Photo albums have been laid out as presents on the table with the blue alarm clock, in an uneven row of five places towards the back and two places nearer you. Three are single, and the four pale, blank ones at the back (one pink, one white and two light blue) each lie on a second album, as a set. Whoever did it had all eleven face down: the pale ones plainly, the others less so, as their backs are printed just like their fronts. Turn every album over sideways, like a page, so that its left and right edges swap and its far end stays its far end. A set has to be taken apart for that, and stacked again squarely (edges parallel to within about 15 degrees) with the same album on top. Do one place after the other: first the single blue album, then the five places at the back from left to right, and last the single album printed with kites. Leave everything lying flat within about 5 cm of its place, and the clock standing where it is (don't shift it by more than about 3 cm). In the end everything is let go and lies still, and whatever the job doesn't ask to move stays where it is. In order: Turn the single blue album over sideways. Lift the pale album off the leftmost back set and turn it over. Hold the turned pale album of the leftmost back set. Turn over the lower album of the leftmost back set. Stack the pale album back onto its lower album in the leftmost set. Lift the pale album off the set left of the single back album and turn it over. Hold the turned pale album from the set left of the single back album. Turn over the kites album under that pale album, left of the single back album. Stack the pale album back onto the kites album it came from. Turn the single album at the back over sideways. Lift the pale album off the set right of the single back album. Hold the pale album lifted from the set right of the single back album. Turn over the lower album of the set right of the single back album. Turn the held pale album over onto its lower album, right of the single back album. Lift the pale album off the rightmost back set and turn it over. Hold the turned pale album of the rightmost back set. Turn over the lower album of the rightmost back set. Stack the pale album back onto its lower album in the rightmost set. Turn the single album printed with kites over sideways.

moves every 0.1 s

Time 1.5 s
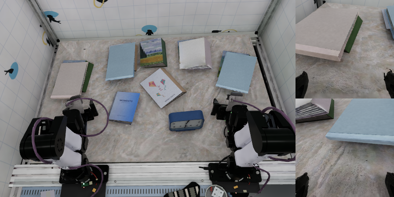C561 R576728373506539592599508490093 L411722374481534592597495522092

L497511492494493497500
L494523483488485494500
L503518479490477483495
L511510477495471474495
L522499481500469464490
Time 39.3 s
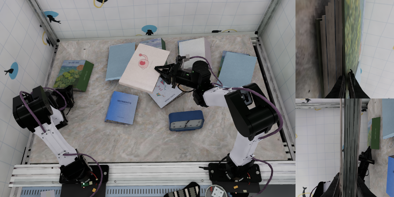C561 R497687390409504542503600495015 L392728400513530594492405531005

L497452506509499499495
L498462505507500499500
L499478503503500498500
L500490502
L499488503
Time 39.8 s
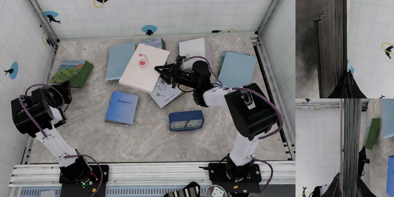C561 R497687390409504542503600495015 L391719401512524596493404525002

L499488503
L499488503
L499489503
L499489503
L499490503
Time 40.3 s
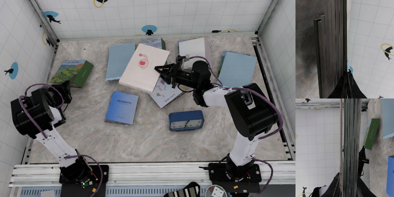C561 R497687390409504542503600495015 L391718401513525596490404526002

L499491503503501501499
L499492503503501501499
L499492502503501502499
L500493502503501502499
L500494501503501501499
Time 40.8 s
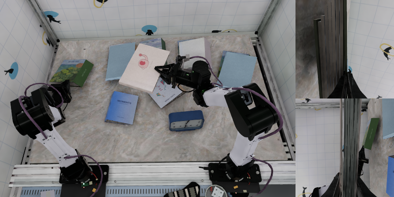C561 R497687390409504542503600495015 L391718402513525596489404526002

L499495501503501502499
L499495501
L499495501
L499495501
L499496501
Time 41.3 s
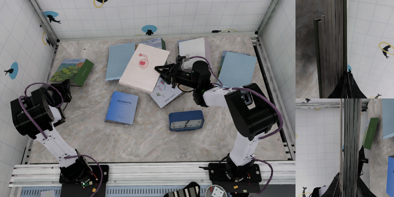C561 R497687390409504542503600495015 L392717402514524596490404525002

L499498501
hold
hold
hold
L500502500
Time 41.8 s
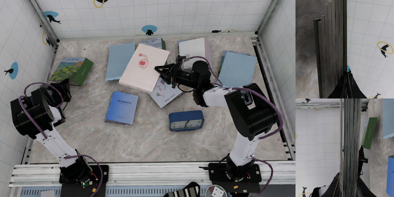C561 R497687390409504542503600495015 L391716402514522597491403523002

L500502500
L500502500
L499502499
L499502499
L500502500
L501485501506502510499
L501469502512504521499
L500461502516507539499
L500457501518510553499
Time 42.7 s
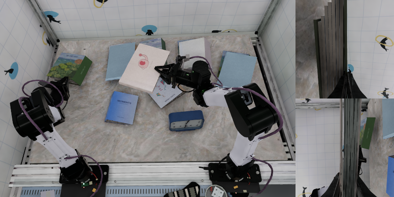C561 R497687390409504542503600495015 L392710403514517597513402515002

L499471501515512563499
L497489499511512568499
L495503498509512571499
L495510496507511572498
L495510496507512573498
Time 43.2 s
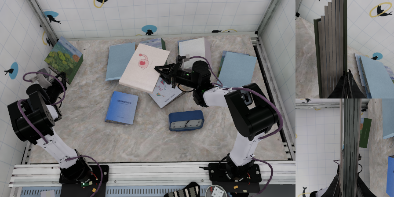C561 R497687390409504542503600495015 L391704404518514597583445493002

L496509497508513573499
L496508497509514574499
L496508497509514574499
L496508496510515573499
L496509496510515573499
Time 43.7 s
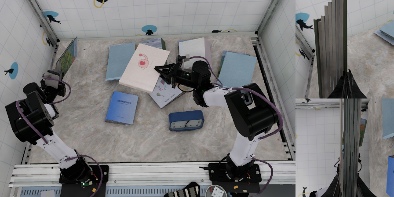C561 R497687390409504542503600495015 L390705404520517597594526476002

L494508496509515573499
L493509497509514573499
L486518496504509574498
L480527494500503574499
L481530495501499559499
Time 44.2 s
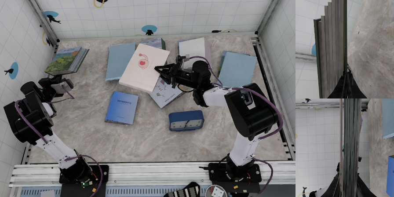C561 R497687390409504542503600495015 L386707404515521597522595476002

L485530496502497543499
L493542494498498523499
L498554492494498509499
L502567486484498499499
L505575480476497494499
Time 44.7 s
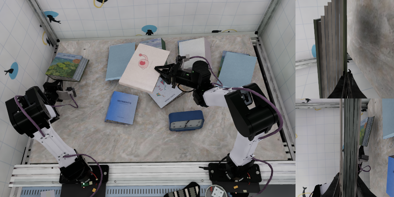C561 R497687390409504542503600495015 L383719404509526596493597475002

L506571477472496493499
L507571475469496492499
L506566476469497493509
L506567474468497494500
L508565472470497494500
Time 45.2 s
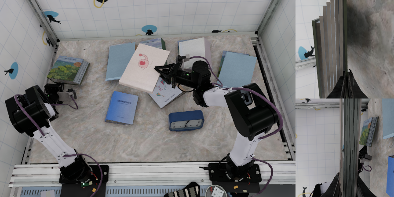C561 R497687390409504542503600495015 L382725404508536593492593465004

L511555473475498493500
L515548473478500491514
L519546471479502489505
L519538467481502488500
L518530463483501488500
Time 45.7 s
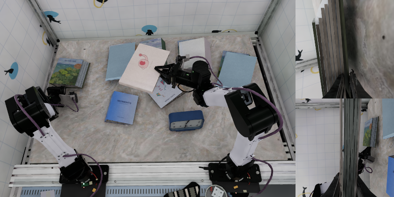C561 R497687390409504542503600495015 L383731400509545589491589456008

L516510462486501489506
L511491464490501490506
L508484472494501493511
L509492476494501493508
L513517477489500490500
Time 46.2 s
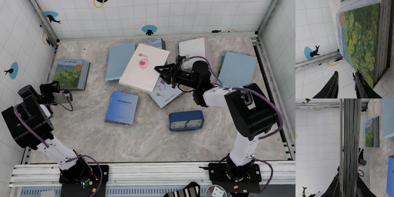C561 R497687390409504542503600495015 L381716397508538592485592463021

L513531478486500488500
L513535478485499487500
L513535479485499487500
L513534479486499487500
L512533480486499488500
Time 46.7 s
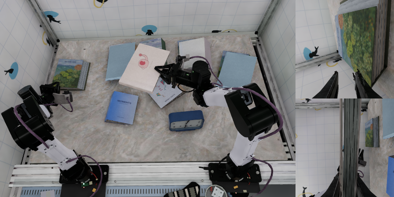C561 R497687390409504542503600495015 L382717396509541591487591461021

L511530481487499489500
L510524485489499490500
L508517490492499492500
L505511493494499494500
L503507496497500496500
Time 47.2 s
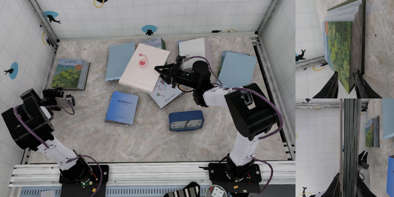C561 R497687390409504542503600495015 L385723392512548587494588452021

L502503498
hold
hold
hold
hold
L503483502505495509500
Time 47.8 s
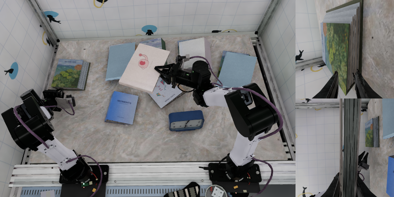C561 R497687390409504542503600495015 L385724391512549586496587451021

L506466503511490518500
L525458496514493516508
L541454494517497511508
L547460487515498504512
L549465484514498501508
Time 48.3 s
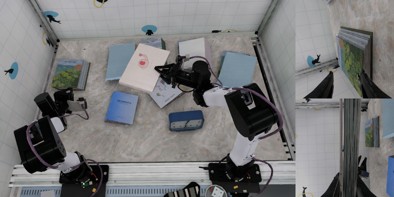C561 R497687390409504542503600495015 L400715385508541591488591460032

L548472482511497499513
L547478480508495498509
L545478481508494497513
L542478481508493497509
L539475482509492496513
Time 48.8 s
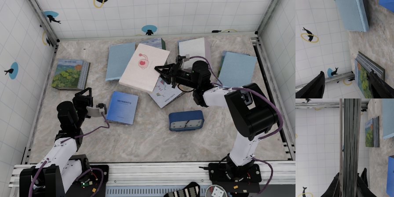C561 R497687390409504542503600495015 L429703375517526595488596475055

L538473483510491496509
L539463483514491492513
L539455483517491489509
L540454482516491487512
L542451482517492485509
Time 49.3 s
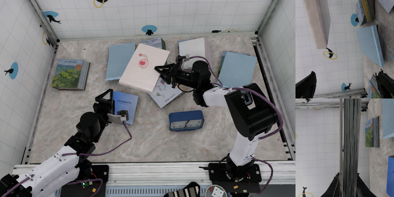C561 R497687390409504542503600495015 L456693365528512595493599489075

L544450485516495484513
L545449489514497483509
L540449500513500484510
L537452509512504485506
L525460521510502487500
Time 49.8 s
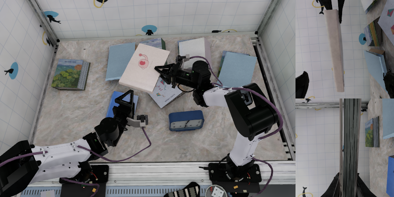C561 R497687390409504542503600495015 L476689361537506593496600495091

L520466527508501490500
L515469531508499491500
L515470531508499492500
L513478527506499494500
L510484524504499497500
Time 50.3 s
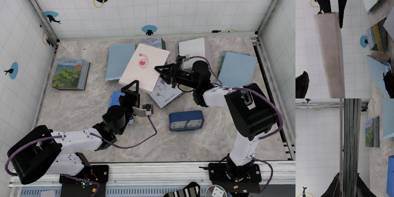C561 R497687390409504542503600495015 L480689371536506593496600494091

L507483516504499497500
L505482510505498496500
L504482506505498496470
L504482506505498496470
L504482506505498496485
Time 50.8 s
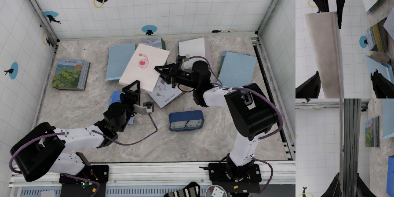C561 R497687390409504542503600495015 L481689374536507593496600494062

L504482506505498496500
L504482506505498496500
L503483504505498496500
L501486502504499497500
L499491501503499498500
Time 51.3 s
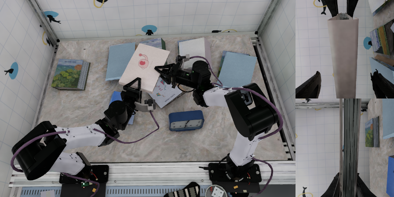C561 R497687390409504542503600495015 L482686375536504593499600497062

L498495501
L499497501
hold
hold
hold
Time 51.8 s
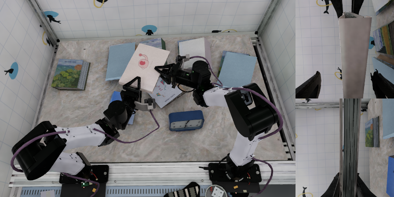C561 R497687390409504542503600495015 L482684375536502593500600498062

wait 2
L499500499500499500500
L498499499501499499500
L496496498502498498486
L494494498503497497486
L495497497502498497473
L496500496501499498479
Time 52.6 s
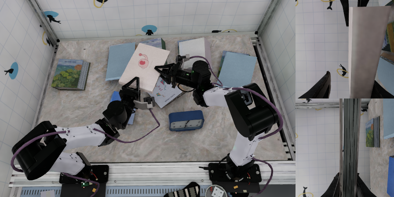C561 R497686390409503542502600496015 L481682376533499595502600501034

L497502496500499499470
R500506499 L497502496500500499480
R500509499497500498490 L498498496502500498481
R500510499497500498490 L498495495502500497484
R500510499497500498514 L498493495503500496485
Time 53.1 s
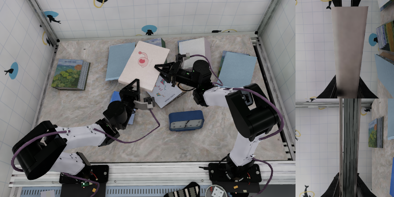C561 R496684390409502542501600498015 L480683376532499595502600501016

R500510499497500498500 L498490496504501495485
R502508493498496499520 L499491495503503496490
R504506486499493499509 L500492495503505497490
R514507481499493499516 L487501497500505499490
R525507477498494499512 L474507499498505501490
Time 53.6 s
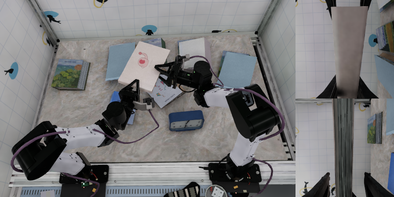C561 R498685387408503538502600497044 L479684375533499594502600501016

R537504481499499499507 L454509504498502501490
R541501484499502500500 L445511506497502502490
R533502488500503500500 L442513506497502502490
R525504492499502500500 L443514506497503502490
R513505494 L444514505497504503490
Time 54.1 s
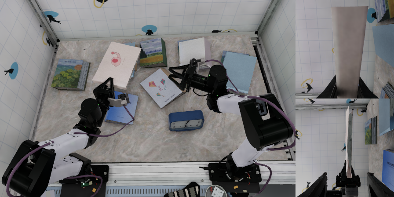C561 R511685384410504543502600496048 L450687382523502597500600498016

R507504495 L445514506497504504490
R503503494 L445507506500504504490
R502502494 L446502506503504505490
R503502495 L445507508501503505490
R503502495 L445507510501502505490
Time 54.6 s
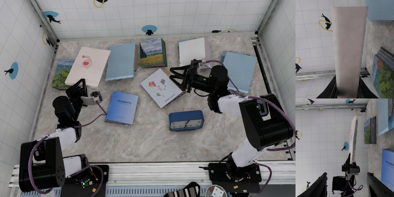C561 R512686383409504542502600495048 L418696386510511599498599489016

R502502496 L444504513500502505490
R501500498 L442499516501502505490
R501499499 L441499514500502509490
R501498500 L443504511498502512490
L465503508502503513490
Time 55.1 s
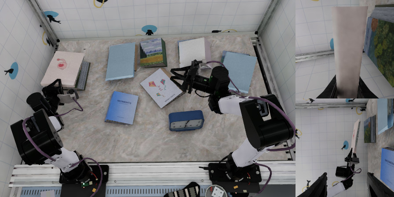C561 R512686382409504541502600496048 L388701391499517599492598483016

L485505506506504513490
L501515502506505509490
L506519501505506506490
L507525497502505503490
L508530494498504501490
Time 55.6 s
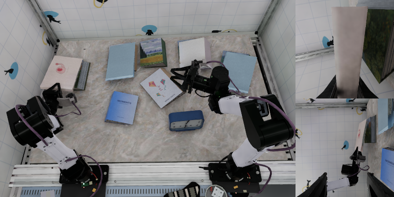C561 R512686382409503541502600496048 L385713392498519598487597481016

L508528494498503500507
L506525495497502500500
L505527495496501499514
L504532493493500498500
L504528493493500497496
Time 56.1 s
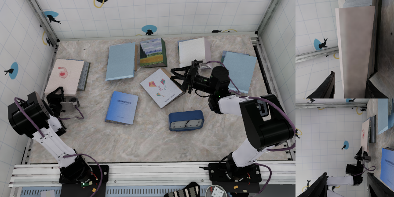C561 R512686382409503541502600496048 L385722392499522598487597478026

L503517493495500498491
L503512494496500498513
L504514494494500497516
L511516489493503495529
L517518484493507493520
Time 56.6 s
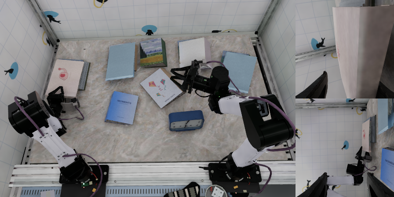C561 R512686382409503541502600496048 L385723392498523597487596477051

L518521472491507492514
L518522463491507491500
L514511459491505491500
L513499462492504491500
L511484473496504495500
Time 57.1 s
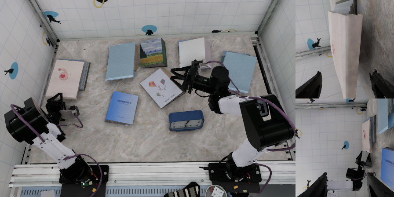C561 R512686382409503541502600496048 L385722381499526596489596474059

L509482480498504497500
L511499485495504495500
L513513486493504493500
L515520488492504491500
L514519489492504492500
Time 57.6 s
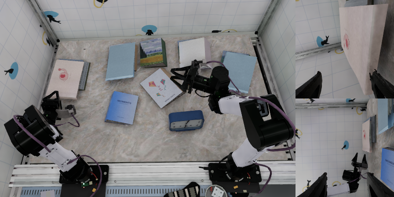C561 R512686382409503541502600496048 L385716380498524597486596476059

L513517490493504492500
L512515490494503493500
L510512491495503494500
L507508494497502496500
L504504497498501497500
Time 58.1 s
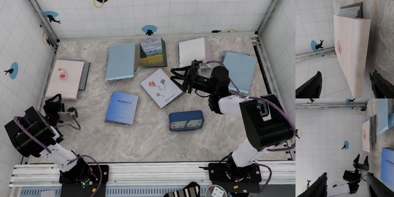C561 R512686382409503541502600496048 L388719377503529596491595472059

L502503499
hold
hold
hold
hold
L503498500496492491500
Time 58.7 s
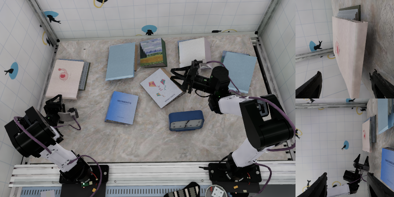C561 R512686382409503541502600496048 L388720377503530595493595470059

L506496499491484482500
L521494505489478485500
L534498511488475490500
L546507513486477493500
L544509512485476495500
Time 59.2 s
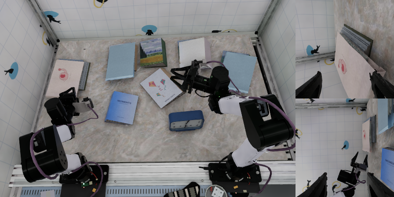C561 R512686382409503541502600496048 L408715382498538592505592462059

L541504513487475497500
L541493519490476499500
L543486523493477499500
L545488522493478499500
L551494521491481497500
